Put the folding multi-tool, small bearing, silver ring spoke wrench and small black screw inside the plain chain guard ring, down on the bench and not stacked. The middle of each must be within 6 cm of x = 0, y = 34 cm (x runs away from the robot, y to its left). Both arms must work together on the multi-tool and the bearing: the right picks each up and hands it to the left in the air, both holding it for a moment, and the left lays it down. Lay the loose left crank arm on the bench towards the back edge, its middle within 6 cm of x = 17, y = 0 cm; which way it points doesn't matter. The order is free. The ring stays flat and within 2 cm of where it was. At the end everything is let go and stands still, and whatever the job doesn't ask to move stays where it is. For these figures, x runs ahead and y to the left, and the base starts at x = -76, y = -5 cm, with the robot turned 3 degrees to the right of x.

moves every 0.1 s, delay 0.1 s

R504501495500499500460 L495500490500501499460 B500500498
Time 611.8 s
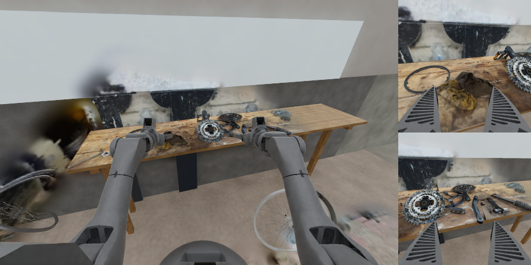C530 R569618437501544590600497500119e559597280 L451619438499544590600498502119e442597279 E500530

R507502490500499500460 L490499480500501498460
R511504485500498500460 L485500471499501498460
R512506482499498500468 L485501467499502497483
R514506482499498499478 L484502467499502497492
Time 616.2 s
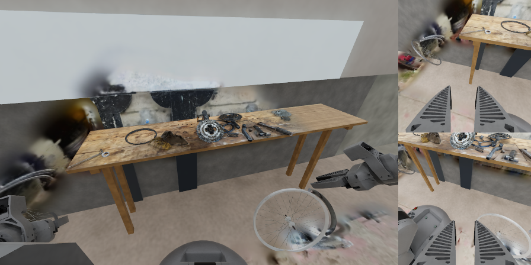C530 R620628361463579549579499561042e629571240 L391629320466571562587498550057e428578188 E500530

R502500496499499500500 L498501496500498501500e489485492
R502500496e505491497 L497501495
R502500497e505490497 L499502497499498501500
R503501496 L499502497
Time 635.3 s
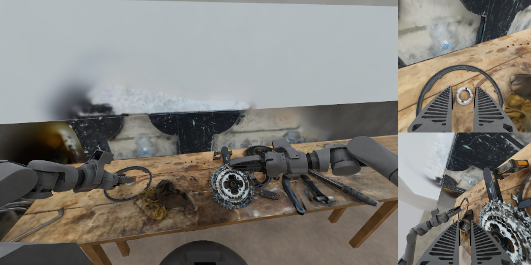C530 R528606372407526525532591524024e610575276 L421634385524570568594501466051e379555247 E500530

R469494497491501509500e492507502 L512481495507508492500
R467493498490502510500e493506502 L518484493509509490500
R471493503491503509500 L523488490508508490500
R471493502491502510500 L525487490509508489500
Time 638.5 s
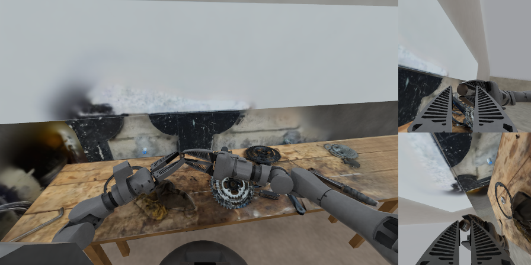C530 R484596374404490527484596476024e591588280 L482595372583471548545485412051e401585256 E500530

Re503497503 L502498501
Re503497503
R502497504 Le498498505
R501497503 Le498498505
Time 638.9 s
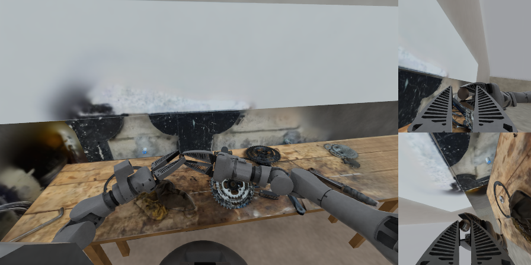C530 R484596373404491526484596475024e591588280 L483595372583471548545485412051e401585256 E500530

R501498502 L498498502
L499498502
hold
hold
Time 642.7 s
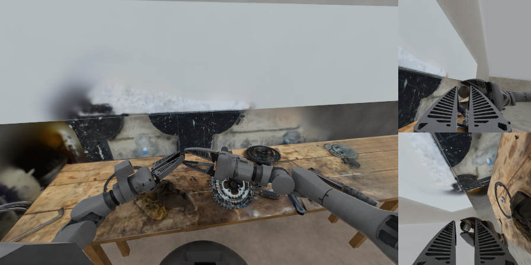C530 R487595373404490526483596476042e593587280 L482594372583470547545486412024e400584257 E500530

R535507491505499497500 L489503494
R526506494503500497500 L490503494
R523508494507500494500 L487505495498499503500
R526509493513499491500 L482507494497499506500e478480491
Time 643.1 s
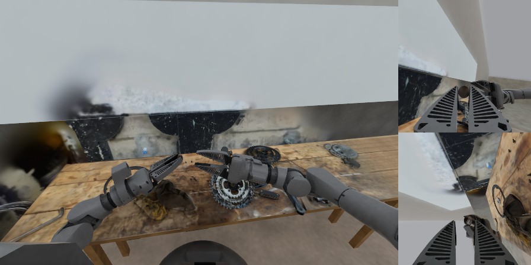C530 R498598370404493525488598484042e599584278 L479596371583472547545485412024e398582256 E500530

R529509493515499490500 L480510498495499510500e473473493
R529510493514499490500e522485495 L482513501494500512500
R529512494514499489500e523483495 L482513504493500512500
R530513497514499488500 L483515506492500512500
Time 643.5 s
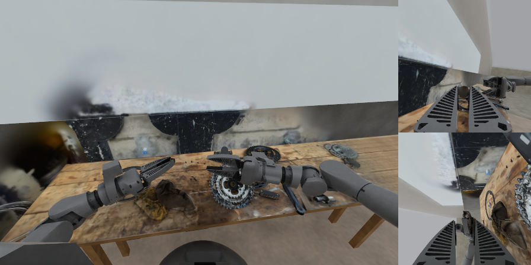C530 R510602367403502523503600504042e606579276 L471601372586488550549484414024e390573254 E500530

R530509499514498488500 L483515508493500513500
R529511498514498488500 L483514509493500513500
R529510498514498488500 L482513509493500513500
R530511497514498488500 L482513509493500512500
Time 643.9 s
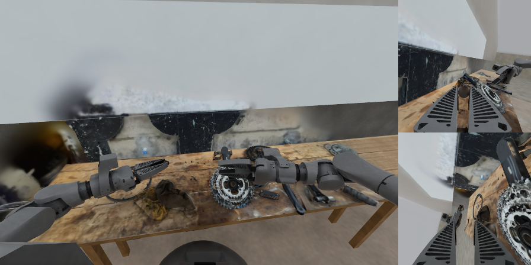C530 R521606366403514521519595524042e613573273 L464607376585509551552484416024e383563256 E500530

R530512497513498488500 L482513510494500512500
R530512497513497488500 L482511512494500513500
R530512497513497488500 L481510512494500513500
R530511498513497487500 L481509512495500513500
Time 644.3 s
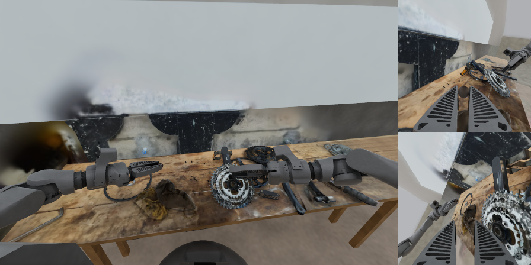C530 R532610364406526521533584543042e619567270 L457613380582528550555485418024e380554260 E500530

R529512497513496487500 L481510512495500513500
R529511497513496487500 L481510511494500513500
R529511497512495487500 L481509512494500512500
R530511496512495487500e505493491 L481509512495500512500e500493512
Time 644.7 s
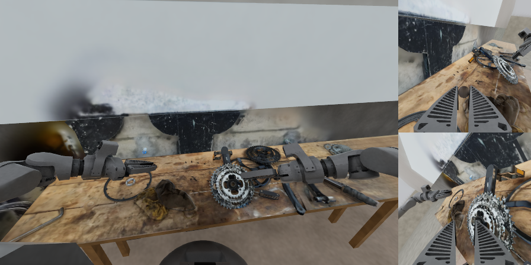C530 R544615363411539521544568559042e623561266 L449619384575546547558488419024e378548265 E500530

R529510497512495487500e504495490 L479507512495499513500e501495512
R526517491509494488500 L481507511494499512500
R527514493510493488500 L483507510495500512500
R529509497512493488500 L481505512495500512500
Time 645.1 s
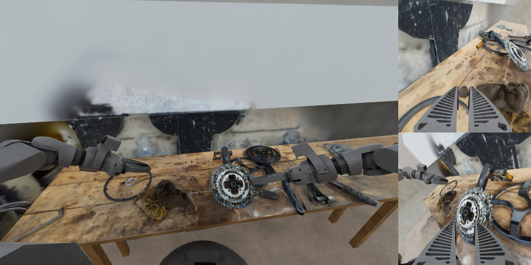C530 R555619362417551521549549572042e626558262 L441625388565563543561491421024e379545270 E500530

R529509497511493487500 L481505511495499512500
R529510496511492487500e503496491 L480504512496499512500
R529508496511491488500e501501491 L484506509496499511500e504501516
R527514490509492489500 L487506509496499510500e505503516
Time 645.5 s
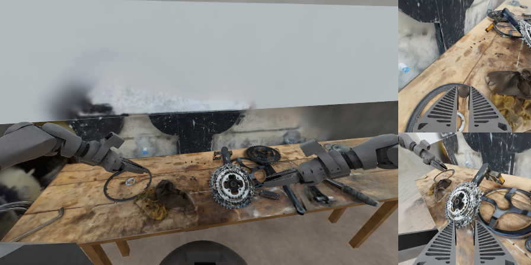C530 R567621361425562522546527585042e628553259 L432629391551577538563497423024e380543277 E500530

R528512493509492489500 L494508505496500509500
R528511494508492490500e500503494 L497505505498500507500
R519506497505495494500e496512496 L499500504500500504500
R513507495503496496500 L501504502500500502500
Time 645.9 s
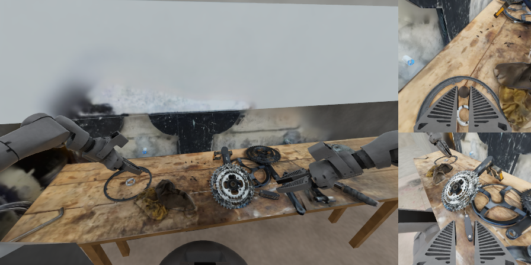C530 R576624359431569522540511591042e628552257 L430632393543583535564500423024e382543282 E500530

R515505496504495495500 L500508500499500502500
R514503499504496496500 L501507500
R512503499503498497500e496510498 L500505501
R511503499502498497500e496512498 L499506501
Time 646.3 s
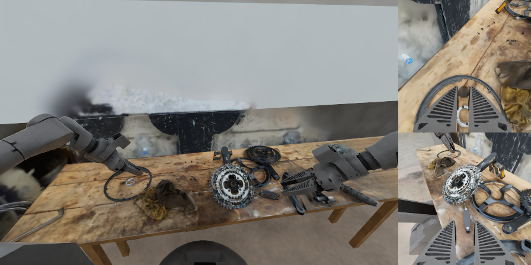C530 R581625359433571522535503594042e628554256 L430635393542584535564500423024e382544283 E500530

R508505496501498499500 L499507500
R506503499 L501504500
R506501500501499498500 L501505500
R507501500 L501506500
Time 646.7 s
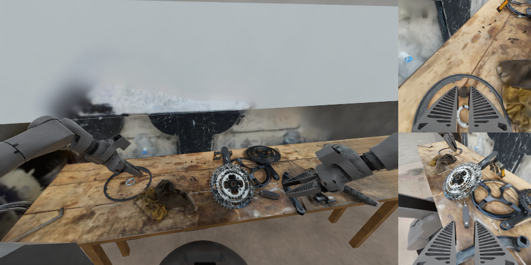C530 R583626358434572522533502594042e627557255 L430637393541584535564500423024e382545283 E500530

R506501500501499498500e498504499 L501505500
R507501500e498505499 L501504500
R506501500501499499500 L500504500
R505502500 L500503500
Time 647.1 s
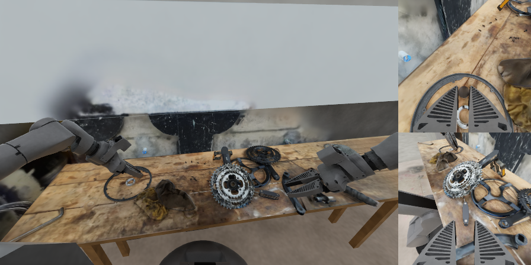C530 R585626357435573521531501595042e626557255 L430638393541584535564500423024e383545283 E500530

R503500501 L501502500
R502500501
R502500501
R502500501
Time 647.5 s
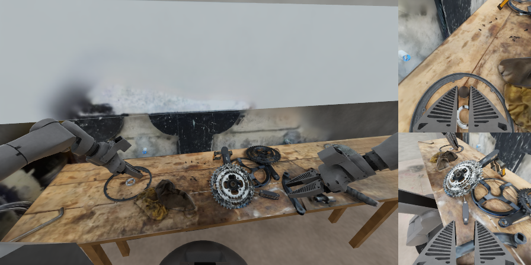C530 R585626357435573521531500595042e626558255 L430639393541584535564500423024e383545283 E500530

R502500500
hold
hold
R499504501 L500500500500500500514
R496507502 L500500500500500500512
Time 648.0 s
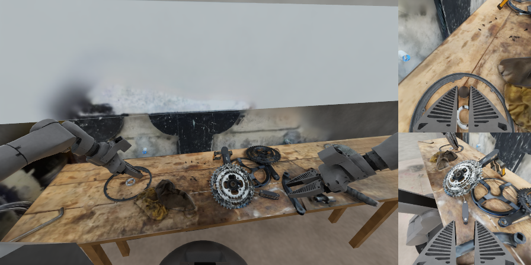C530 R585627357435573521531500595042e626558256 L430639393541584535564500423028e383546283 E500530

R492509504 L500500500500500500507
R490510506
R489511506500500499500 L500491500
R489510506 L500482500
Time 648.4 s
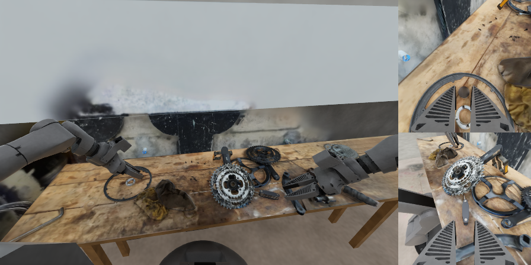C530 R582632358436574521531500595042e625560257 L430638393541584535564500423034e382545283 E500530

R489508505 L504475498503504501500
R490508504 L508473497507509501500
R491507504 L517479493508512501500
R493506504 L520486490507511502500
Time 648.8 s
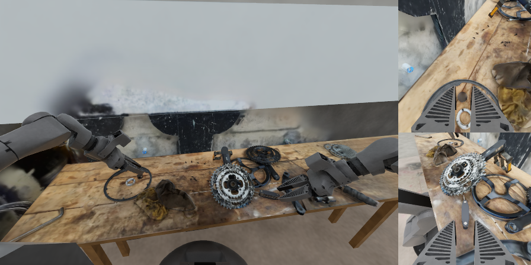C530 R579636360436574521531500595042e624563258 L434629392544582537555508417034e381542280 E500530

R495503503 L514492492505507501500
R496503502 L511494493504506501500
R496504501 L512494494504506501500e499505492
R496503501 L511493495503505500500e500507493
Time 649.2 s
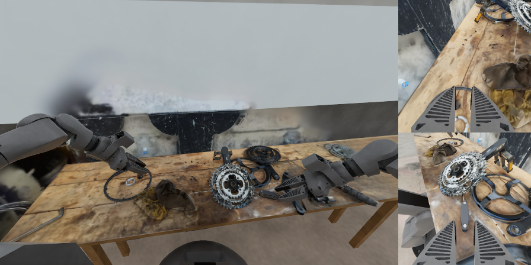C530 R577637361436574521531500595042e623564258 L439625390546580539546516413034e379540276 E500530

R496503501 L512499492502504500500
R497503501 L509498495502503500500
R497503501 L506497497502503500500
R498502501 L503496499
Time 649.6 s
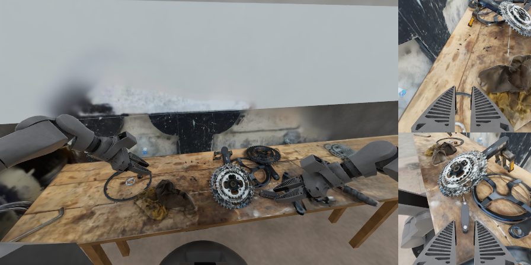C530 R576638361436574521531500595042e623565259 L443625387548579538542517411034e379542274 E500530

R498502501e502496500 L503496499501501501500
R498502501e502496500 L504496499502502501500e501508496
R498499503 L502497499e501509496
R497500502 L505501495
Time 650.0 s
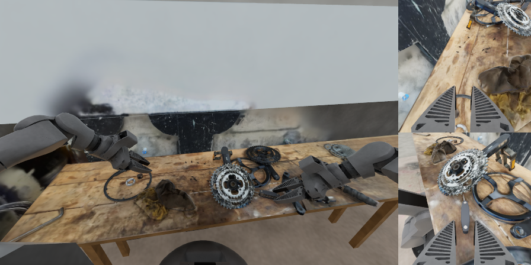C530 R576639361436574521531500595042e623564259 L444624387548579539539520410035e379543274 E500530

R497501501 L504499497500501500500
R497501501 L501498499
R498500501
hold
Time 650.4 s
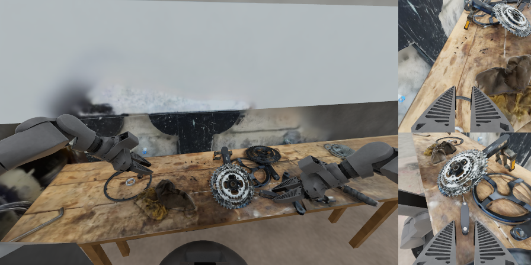C530 R575639361436574521531500595042e623564259 L445624386549579538539520410035e379544273 E500530

L500498500
L500498501
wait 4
R500500500500501500468 L503498499501501500509
R500500500500501500468 L508496497501502500509
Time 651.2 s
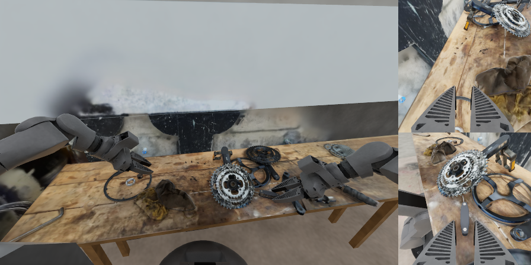C530 R575639362436574521531500595025e623564259 L446623386549578538538520410038e379544273 E500530

R500500499500500500485 L513493495502503500505
R500500500500500500492 L516492495502504501500
R500500500500500500492 L521491493503506501500
R501500500500500500492 L523489491504507502500e501506497
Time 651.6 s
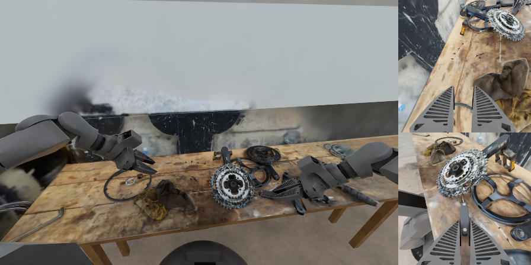C530 R575639361436574521531500595019e623564259 L452620384551577538533524409042e379544273 E500530

R509496497 L524488490505508502500e501507496
R518491494 L527490488505508501500
R516480494502500501490 L524490489505508501500
R511471495503499501490 L521490491505508502500
